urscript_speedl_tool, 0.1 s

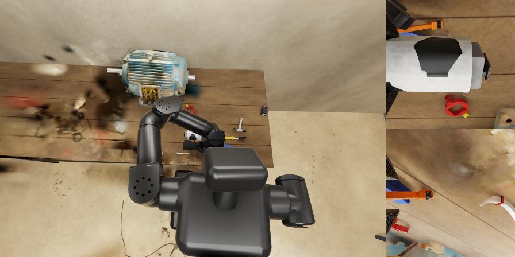R 73 1126 224, -47 53 71, -49 -82 29, 37. L 64 1006 254, -7 86 50, 6 -50 86, 64. Camera 1179, 0 96 29, 100 0 0

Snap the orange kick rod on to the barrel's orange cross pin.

speedl(in_tool([0.003, -0.005, 0.059, 0.00, 0.00, 0.00]), a=5) # right
rq_move(162) # right
speedl(in_tool([0.000, 0.000, 0.000, 0.00, 0.00, 0.00]), a=5) # left
rq_move(197) # left
